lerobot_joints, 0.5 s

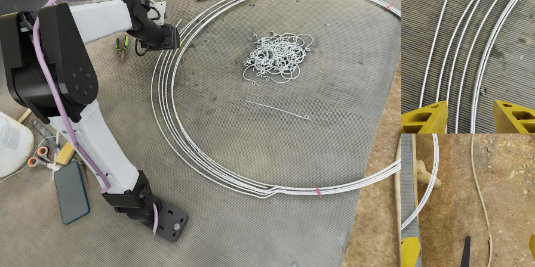R joints -13 77 96 -83 -6 -11, 276 -336 306, 46 0 -89, -1 -100 0, 94. L joints 24 112 80 -26 3 2, 444 483 83, 50 18 -85, 36 -93 2, 39. Camera 53 14 568, 29 40 -87, 47 -85 -24
{"right_j1.pos": -13.2, "right_j2.pos": 77.3, "right_j3.pos": 96.5, "right_j4.pos": -82.6, "right_j5.pos": -5.8, "right_j6.pos": -10.8, "right_grip.pos": 100, "left_j1.pos": 24.4, "left_j2.pos": 111.6, "left_j3.pos": 80.0, "left_j4.pos": -26.2, "left_j5.pos": 2.8, "left_j6.pos": 2.3, "left_grip.pos": 41}

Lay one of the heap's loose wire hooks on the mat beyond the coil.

{"right_j1.pos": -13.2, "right_j2.pos": 77.3, "right_j3.pos": 96.5, "right_j4.pos": -82.6, "right_j5.pos": -5.8, "right_j6.pos": -10.8, "right_grip.pos": 100, "left_j1.pos": 15.7, "left_j2.pos": 106.3, "left_j3.pos": 72.6, "left_j4.pos": -21.7, "left_j5.pos": 0.1, "left_j6.pos": -1.1, "left_grip.pos": 35}
